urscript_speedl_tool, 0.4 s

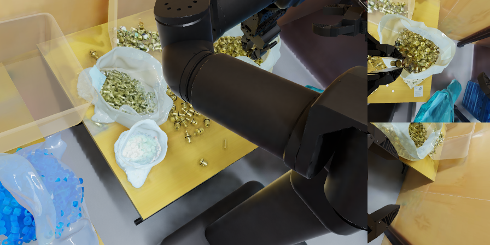R 609 693 825, -68 56 47, 56 -1 83, 94. L 369 674 627, 27 93 24, 65 1 -76, 18. Camera 884, 22 85 48, 97 -25 0

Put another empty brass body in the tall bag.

speedl(in_tool([0.000, 0.000, 0.000, 0.00, 0.00, 0.00]), a=5) # right
rq_move(0) # right
speedl(in_tool([0.059, -0.080, 0.040, 0.21, 0.36, -0.44]), a=5) # left
rq_move(243) # left
